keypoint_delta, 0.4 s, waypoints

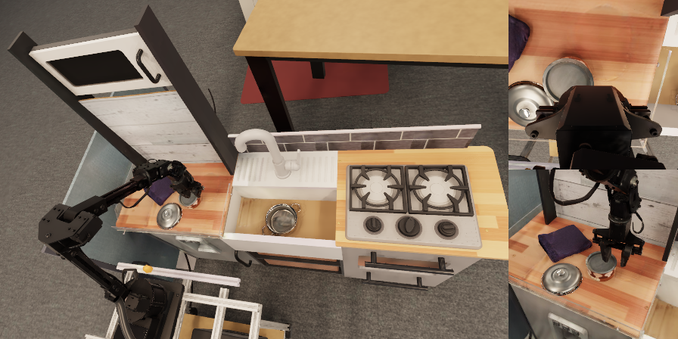R -397 712 369, -1 100 -1, 100 1 -9, 26. Camera 875, -24 84 49, 96 28 0

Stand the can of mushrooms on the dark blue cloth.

R499522501493500501502501500
